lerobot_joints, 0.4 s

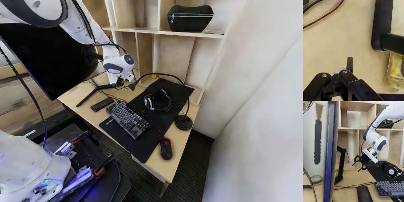R joints 0 33 17 -112 61 144 -13, 604 286 116, 6 69 -72, 40 64 65, 65. Camera 160 -417 554, 62 44 -65, 58 -81 0
{"j1.pos": 0.3, "j2.pos": 33.0, "j3.pos": 17.2, "j4.pos": -111.6, "j5.pos": 60.9, "j6.pos": 143.7, "j7.pos": -13.1, "grip.pos": 74}

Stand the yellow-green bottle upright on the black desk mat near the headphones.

{"j1.pos": 4.6, "j2.pos": 47.9, "j3.pos": 13.4, "j4.pos": -90.4, "j5.pos": 55.3, "j6.pos": 140.2, "j7.pos": 1.6, "grip.pos": 74}
